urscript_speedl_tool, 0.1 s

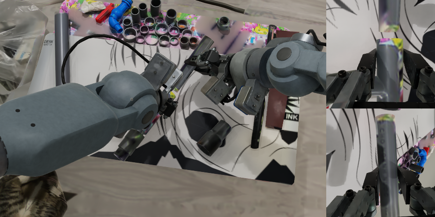R 64 966 444, -57 73 37, -69 -67 27, 25. L 5 987 371, 21 91 35, 80 4 -60, 33. Camera 1043, 0 94 33, 100 0 0

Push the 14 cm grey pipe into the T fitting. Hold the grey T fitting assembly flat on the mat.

speedl(in_tool([0.041, 0.004, -0.004, -0.01, 0.05, -0.04]), a=5) # right
rq_move(255) # right
speedl(in_tool([0.000, 0.000, 0.000, 0.00, 0.00, 0.00]), a=5) # left
rq_move(255) # left
